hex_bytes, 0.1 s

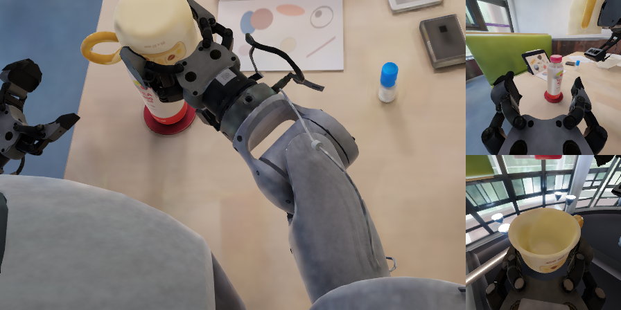R -179 571 433, -69 -12 71, -72 1 -69, 98. L -358 691 434, 76 -21 62, 63 0 -77, 103. Camera 867, -13 90 41, 99 14 0

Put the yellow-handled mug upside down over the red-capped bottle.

83580783E800800800664800800800800800800256
